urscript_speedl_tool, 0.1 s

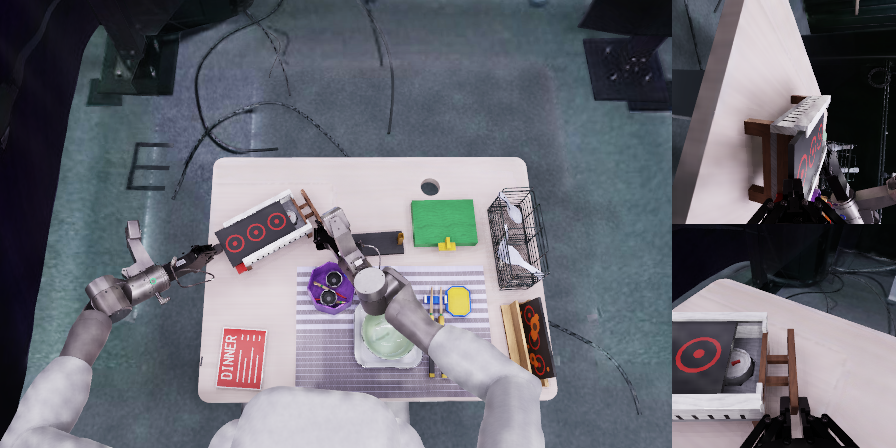R -24 1233 461, -44 48 76, 86 0 50, 8. L -256 1212 389, 75 36 56, 29 -93 21, 0. Camera 1281, 1 94 35, 100 -1 0

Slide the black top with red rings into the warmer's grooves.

speedl(in_tool([0.000, 0.000, 0.000, 0.00, 0.00, 0.00]), a=5) # right
rq_move(255) # right
speedl(in_tool([-0.008, 0.016, 0.054, 0.00, 0.00, 0.00]), a=5) # left
rq_move(255) # left
